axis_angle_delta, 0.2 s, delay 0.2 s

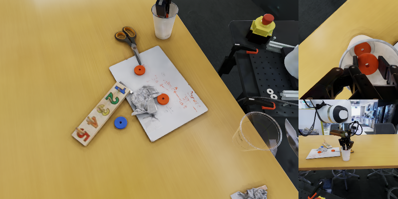R 494 -136 87, 0 0 -100, 27 96 0, 37. Camera 520 427 544, 3 -45 -89, -100 -4 -1

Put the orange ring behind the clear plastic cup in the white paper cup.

position: 0.0 0.0 1.8; gripper: 5.2
